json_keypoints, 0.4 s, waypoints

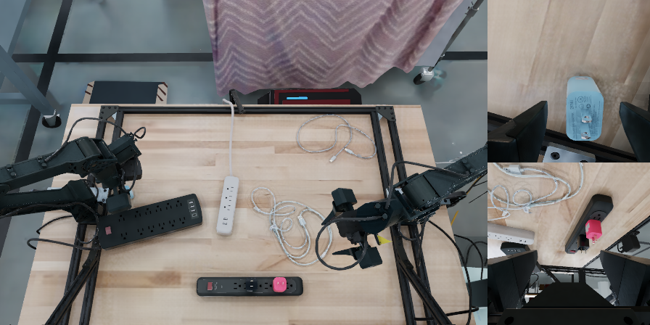R -103 -202 176, -17 62 -77, -97 -26 1, 71. L 67 368 56, 2 -6 -100, -95 -31 -1, 53. Camera -305 16 1047, 42 0 -91, 0 -100 0
{"right": {"points": [-82.4, -276.2, 267.7, -59.1, -189.9, 175.6, -147.1, -213.8, 176.0]}, "left": {"points": [64.5, 374.3, 176.2, 32.8, 356.3, 56.2, 102.1, 379.0, 56.6]}}

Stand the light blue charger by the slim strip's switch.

{"right": {"points": [-82.5, -276.3, 267.6, -58.5, -189.8, 175.6, -147.5, -213.9, 175.9]}, "left": {"points": [65.6, 372.3, 153.1, 51.4, 362.3, 33.2, 83.5, 372.7, 33.3]}}
